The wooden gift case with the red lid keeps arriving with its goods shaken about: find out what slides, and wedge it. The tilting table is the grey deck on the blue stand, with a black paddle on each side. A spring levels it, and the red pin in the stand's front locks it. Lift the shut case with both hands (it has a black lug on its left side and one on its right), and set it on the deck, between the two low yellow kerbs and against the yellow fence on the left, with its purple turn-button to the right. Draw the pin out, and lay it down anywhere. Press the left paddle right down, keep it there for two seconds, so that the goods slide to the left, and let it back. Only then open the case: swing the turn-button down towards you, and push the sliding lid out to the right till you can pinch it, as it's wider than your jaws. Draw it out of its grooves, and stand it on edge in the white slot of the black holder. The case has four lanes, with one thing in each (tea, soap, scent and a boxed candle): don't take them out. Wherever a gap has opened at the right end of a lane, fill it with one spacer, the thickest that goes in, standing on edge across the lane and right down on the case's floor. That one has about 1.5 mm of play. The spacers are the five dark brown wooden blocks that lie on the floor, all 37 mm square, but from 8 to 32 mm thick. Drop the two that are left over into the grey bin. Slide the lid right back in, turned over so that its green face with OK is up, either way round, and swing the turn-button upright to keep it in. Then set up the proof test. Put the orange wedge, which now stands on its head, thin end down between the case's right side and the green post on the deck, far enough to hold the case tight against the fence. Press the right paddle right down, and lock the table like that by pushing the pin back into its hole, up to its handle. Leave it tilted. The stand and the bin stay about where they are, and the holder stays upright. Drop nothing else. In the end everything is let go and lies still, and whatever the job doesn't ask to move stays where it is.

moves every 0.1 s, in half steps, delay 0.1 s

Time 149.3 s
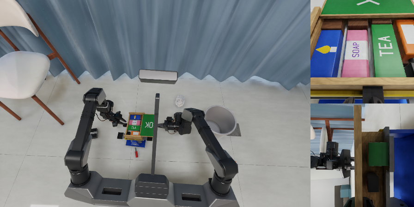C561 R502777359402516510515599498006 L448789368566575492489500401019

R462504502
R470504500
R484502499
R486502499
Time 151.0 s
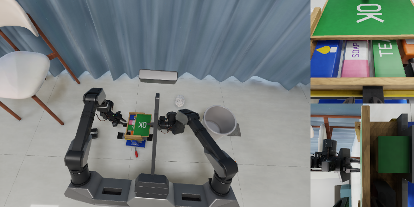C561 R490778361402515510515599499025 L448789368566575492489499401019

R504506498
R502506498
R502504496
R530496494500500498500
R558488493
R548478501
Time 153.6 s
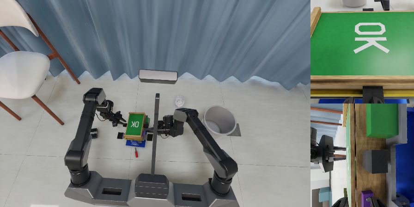C561 R488779350408537510537593496026 L448789368566575492489500401019

R505494490502500494500
R503494486500500494500
R501492490502500494500
R502492492502498494500
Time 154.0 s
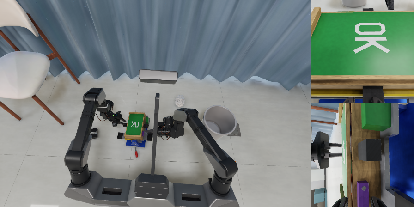C561 R489780347410543510542590495026 L448789368566575492489500401019

R502490492502498496500
R502492492502500496500
R500492494
R498490500
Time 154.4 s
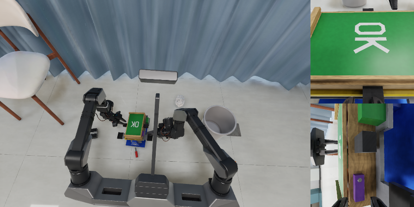C561 R490780344412547509546588495026 L448789368566575492489500401019

R498490506
R498492506
R498492506
R498492506
R498492504
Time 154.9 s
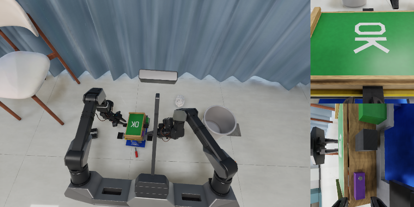C561 R490780344412547509546588495026 L448789368566575492489500401019

R498496502
hold
hold
hold
R500500500500500500475
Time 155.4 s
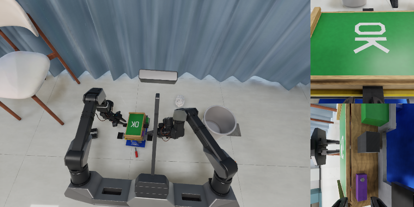C561 R490779344412546510546589496026 L448789368566575492489500401019

R500500500500500498475
R500500500500500498488
hold
hold
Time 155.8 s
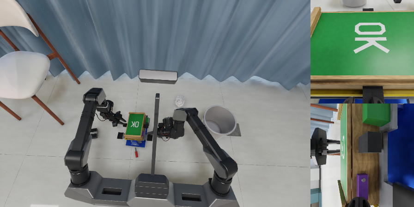C561 R490779345412546510546589496000 L448789368566575492489500401019

hold
R498516494
R495534488498500502500
R485544487
R477548487
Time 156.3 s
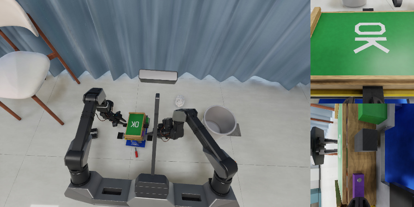C561 R489782344412546510546589496000 L448789368566575492489500401019

R470536494
R462526494
R472506494
R484490493
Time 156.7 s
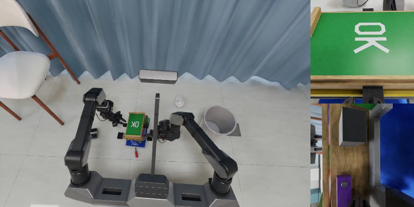C561 R484788343412546509546589496000 L448789368566575492489500401019

R490480495
R490472499
R488466505
R489464513
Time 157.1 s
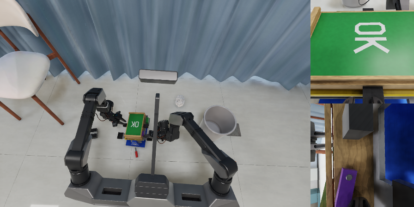C561 R483786342412548509547588494000 L448789368566575493489500401019

R489466519
R491468525
R493476524
R495480526
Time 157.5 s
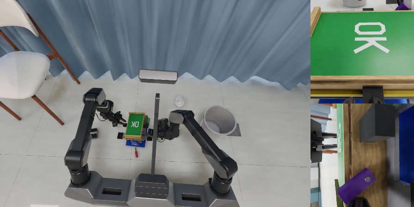C561 R482782343412547508547588494000 L448789368566575493489500401019

R497486522
R497490524
R497492520
R499492516
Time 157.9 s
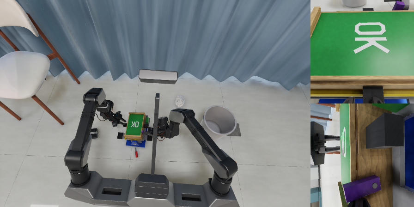C561 R481781345412547508547588494000 L448789368566575493489500401019

R514484501
R530472492
R553484489500500494500
R570500490495498488500
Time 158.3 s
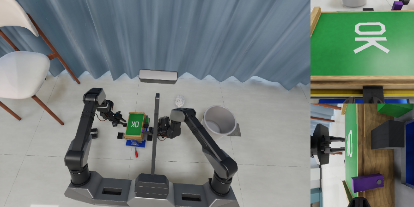C561 R485778344412547508547588496000 L448789368566575493489500401019

R578506494495498486500 L500496500502500502500
R580506493495500486500 L502492500
R576506494493500488500 L502490502502500504500
R576508492493500488500 L504484502
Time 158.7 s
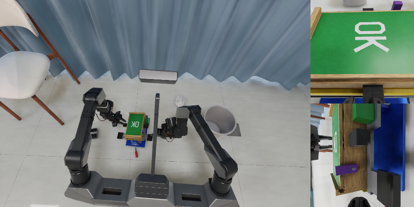C561 R498779341417555505555584494000 L447788368565576493489500401019

R578508492495502488500 L508476502
R580506489495502488500 L512472499
R550504495498502492500 L510480501
R550502495498502492500 L506470502
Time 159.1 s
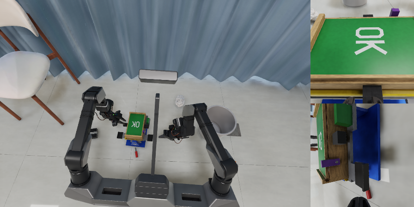C561 R512780338421561503561579492000 L448785368564577494490501401019

R561504488495500490500 L504458502
R579506485493502486500 L504446504
R552504495498502492500 L504462504
R550502493498502492500 L504482502
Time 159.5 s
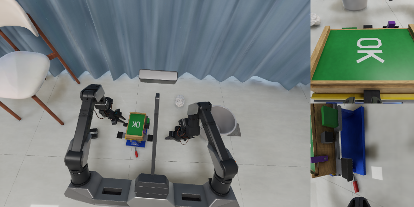C561 R523781336426567502566574490000 L448778368564577494490501401019

R561502486497502490500 L504494500
R577504484495504486500 L504498498
R550502491496504492500 L504498498
R550502491496504492500
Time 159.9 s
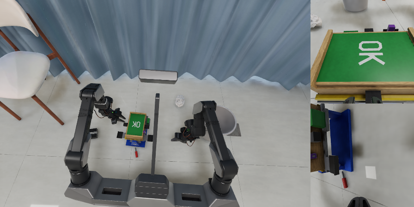C561 R534782333430572501571569489000 L448777369564577494489501401019

R561502484497502488500
R579502479495504486500
R551500489496504492500
R551502489497504490500
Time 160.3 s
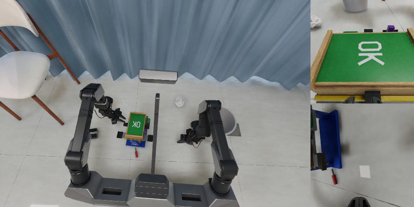C561 R545782330435576499576564487000 L449777368564577494489501401019

R561502484497502488500
R577502478495504486500
R551502489497504490500
R551502487497504490500
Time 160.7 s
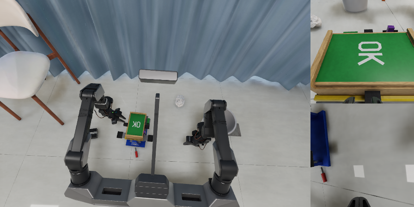C561 R556783326441580499580559485000 L449777368564577494489501401019

R561500480497502488500
R579502475495506484500
R551502485495506488500
R549502485495506488500
